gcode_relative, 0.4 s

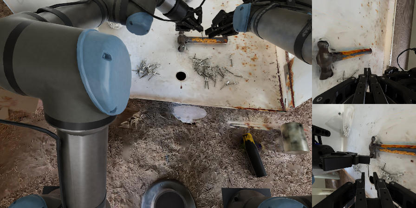R 627 -203 136, 0 74 -67, 6 -67 -74, 24. L 664 -171 120, 1 -75 -67, 0 -67 75, 4. Camera 76 -5 750, 38 1 -92, 1 -100 -1

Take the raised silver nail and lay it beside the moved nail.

T1 G91 G1 X-0.3 Y15.5 Z-13.0 A0.1 B-0.8 C0.5 S23.5
T2 G91 G1 X0.0 Y0.0 Z0.0 A0.0 B0.0 C0.0 S0.3
